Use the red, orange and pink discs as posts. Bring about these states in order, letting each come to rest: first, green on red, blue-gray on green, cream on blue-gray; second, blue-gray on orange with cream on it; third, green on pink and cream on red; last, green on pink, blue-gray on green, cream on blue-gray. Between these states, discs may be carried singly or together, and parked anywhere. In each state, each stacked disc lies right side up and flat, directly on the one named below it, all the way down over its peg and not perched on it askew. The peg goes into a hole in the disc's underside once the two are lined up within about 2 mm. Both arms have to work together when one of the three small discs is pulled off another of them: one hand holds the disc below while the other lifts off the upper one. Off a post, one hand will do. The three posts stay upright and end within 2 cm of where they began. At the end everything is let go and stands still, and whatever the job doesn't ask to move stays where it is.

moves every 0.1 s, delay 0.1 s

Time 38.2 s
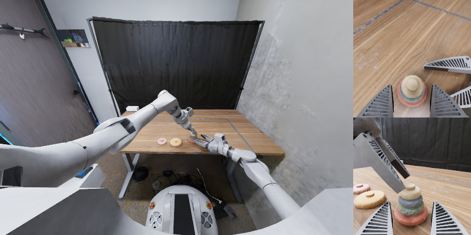C529 R538635408438520576577500564081e575599262 L530626412547582533557500418075e440549323 E500530

R485508516 L508516504
R487506514 L506513503
R488506511 L505511503
R489506509 L504511503
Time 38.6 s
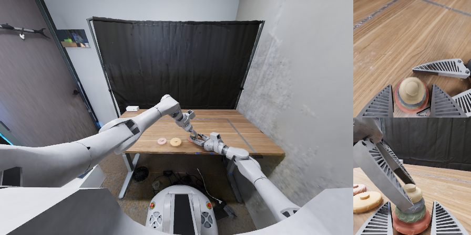C529 R533637413438520576577500564081e572598267 L533632414547582533557500418075e443549323 E500530

R491505506 L503508502
R492505505 L502506501
R494505503 L501504501
R495504502 L501504500e501495502
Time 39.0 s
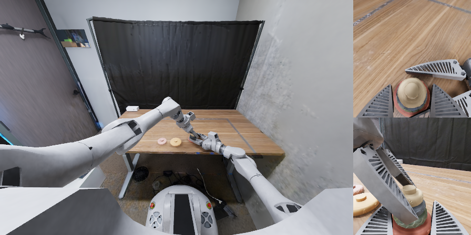C529 R531638416438519576577500564081e571598270 L534635415547582533557500418075e445549323 E500530

R495504501 L500502500e500495502
R496504500 L498498503
R496503499
R496504498
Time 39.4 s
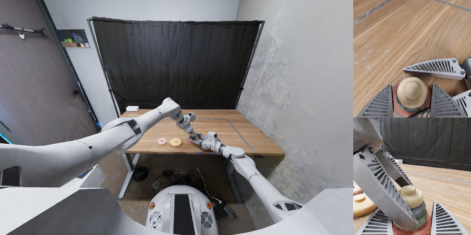C529 R531638416438519576577500564081e570598271 L534636415547582533557500418075e445548323 E500530

R497504498
R497505498
R498504499
R499503499
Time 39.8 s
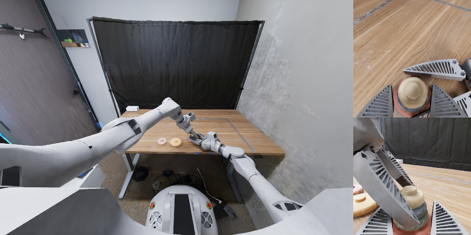C529 R531638416438520576577500564081e570598271 L534636415547582533557500418075e445548324 E500530

hold
hold
hold
R499501500499500499468 L500500499500500500467
R499501500499500499468 L500500499500500500467
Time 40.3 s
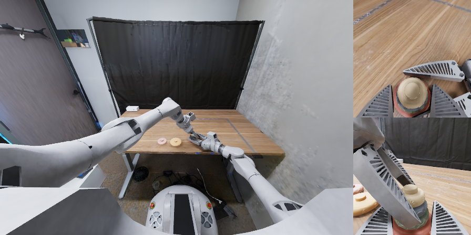C529 R530638416438520575577500564074e570598271 L534636415547582533557500418066e445548324 E500530

R500501499500500500483 L500500499500500500485
R501501499500500500485 L501500499500500500486
R501500500500500500485 L500499500500500500487
R500500500500500500486 L500498500500500500487
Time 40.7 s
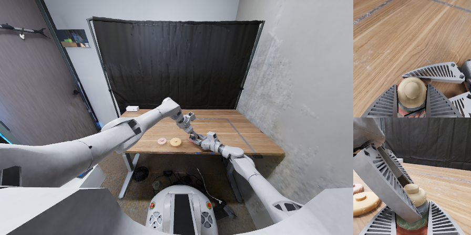C529 R530638416438520576577499564065e570598271 L534636415547582533557500418055e445548324 E500530

L500496500
L500494500
L500492500
L500492500
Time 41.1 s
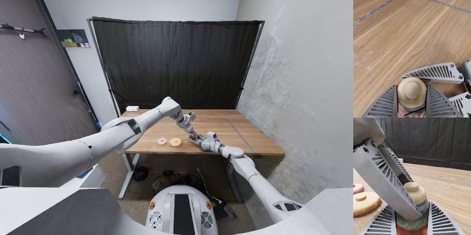C529 R530638416438520575577499564064e570598271 L534634415547582533557500418055e444548324 E500530

L498485500
L497478500
L480484495
L464494490
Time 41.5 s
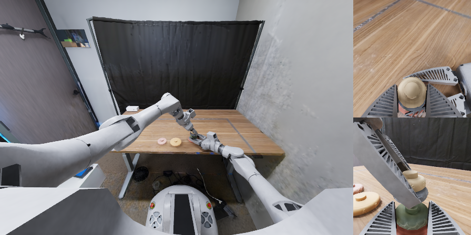C529 R530638416438520575577499564064e570598271 L533628414547582533557500418055e441547323 E500530

L446506486e451508486
L440509483e447507482
L434509486
L437510484
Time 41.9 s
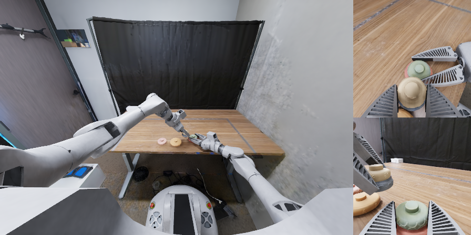C529 R530638416438520575577499564064e570598271 L511628408548581533557500418055e421550317 E500530

L447510485
L456509488
L473511493
L485514497
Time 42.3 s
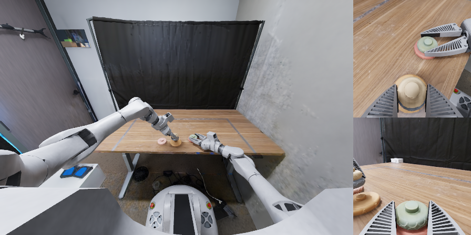C529 R530638416438520575577499564064e570598271 L495631403547582533557500418055e409551310 E500530

L496509498
L498505499
L499501501
L499500502
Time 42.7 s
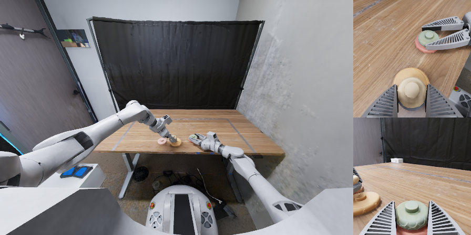C529 R530638416438520575577499564064e570598271 L493634402547582532557499418055e407551308 E500530

L499500502
L498500502
hold
hold
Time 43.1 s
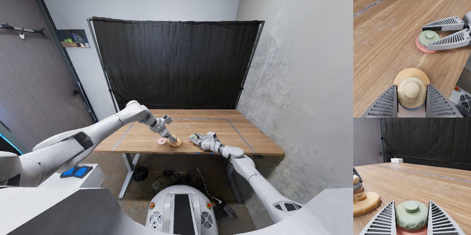C529 R530638416438520575577499564064e570598271 L492634402547582533557500418055e407552308 E500530

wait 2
L507501504
L515502509
L516505509
L512508508
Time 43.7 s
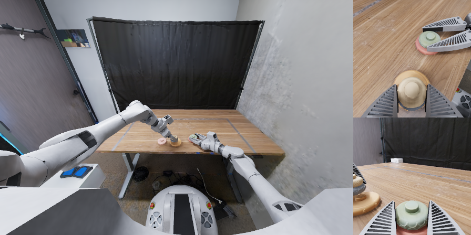C529 R530638416438520575577499564064e570598271 L495635404547582532557500418055e410552310 E500530

L506506504
L503501501
hold
hold
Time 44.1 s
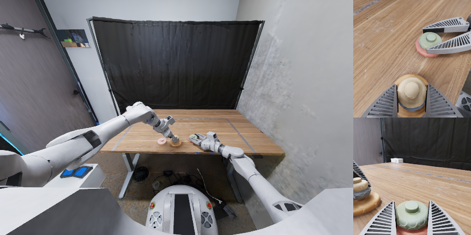C529 R530638416438520575577499564064e570598271 L497637406547582533557500418055e412552311 E500530

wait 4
L502501500
L502503500
L500505500
L499507500
L499507500
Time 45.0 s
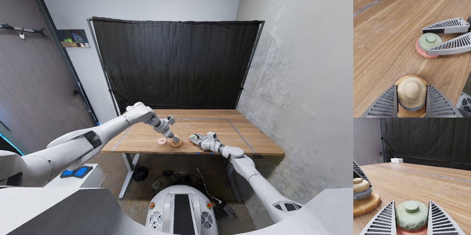C529 R530638416438520575577499564064e570598271 L498638406547582533557500418055e412553311 E500530

L499507500
L499507499
L499508498
L499507498
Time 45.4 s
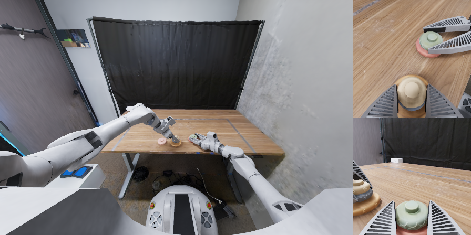C529 R530638416438520575577499564064e570598271 L498639406547581533557500418055e413553311 E500530

L499507498
L499506498
L499503499
L499503499
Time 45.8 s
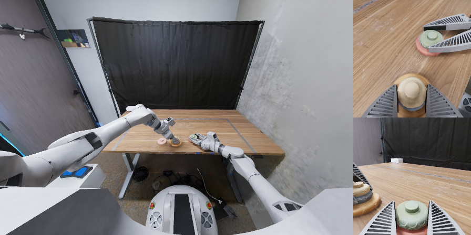C529 R530638416438520576577499564064e570598271 L498640406547582533557500418055e413554311 E500530

L499503499
L499502499
L499502499
L500500500499500500521
L501498500499500500521
L499489498499500500515
L495481496
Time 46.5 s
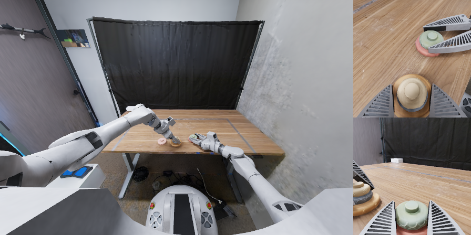C529 R530638416438520576577499564064e570598271 L498639406547582533557500418074e411553310 E500530

L486476493503499496500
L477477489506497493500
R500498500 L462489480510494489500
R500497500 L455496474513493485500
